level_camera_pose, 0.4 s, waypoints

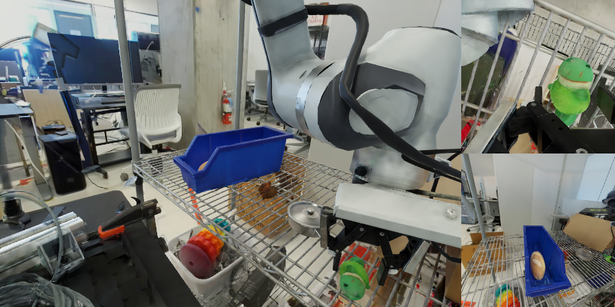R 215 305 291, 0 100 0, -92 0 40, 61. Camera 333, 1 35 94, 100 -3 0
R554576323500600500408500540061

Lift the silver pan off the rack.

R553564325500600499418500558045
